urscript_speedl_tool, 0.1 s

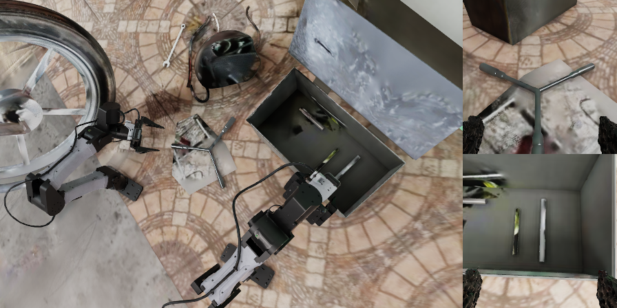R 19 883 66, 46 77 45, 70 1 -72, 84. L -537 1065 273, 91 37 -16, -18 1 -98, 84. Camera 1215, -24 95 18, 97 24 0

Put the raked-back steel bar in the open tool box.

speedl(in_tool([-0.005, 0.000, -0.001, 0.00, 0.00, 0.00]), a=5) # right
rq_move(26) # right
speedl(in_tool([0.000, 0.000, 0.000, 0.00, 0.00, 0.00]), a=5) # left
rq_move(26) # left
